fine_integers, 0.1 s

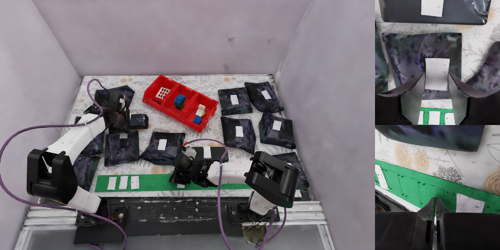R 144 28 18, 33 54 -77, 0 -82 -57, 0. L 338 241 108, 45 4 -89, 7 -100 -1, 37. Camera -126 -34 912, 52 -1 -85, -2 -100 0
14444,2800,1758,-25028,1367,-4270,0,33813,24103,10797,-30271,-1058,-7171,3660

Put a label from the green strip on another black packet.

14349,2443,1178,-25302,1288,-4212,0,42699,27070,11812,-30141,46,-8828,2576
